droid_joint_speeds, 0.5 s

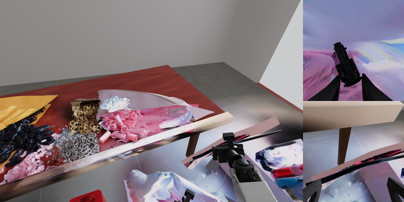R joints 6 -10 -2 106 0 -41 -1, 608 -303 -19, 86 -11 -49, -2 -98 18, 89. L joints 16 20 -69 -86 54 32 -37, 415 -104 -263, 47 -28 -84, -51 -86 0, 29. Torso joints -485. Base. Camera 153 58 628, 79 0 -61, 0 -100 0

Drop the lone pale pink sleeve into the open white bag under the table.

[0.00, 0.00, 0.00, 0.00, 0.00, 0.00, 0.00, 0.00, 0.00, 0.00, -0.01, 0.01, 0.00, 0.00, 0.01, 0.47, 0.000, 0.000, 0.000, 0.000]
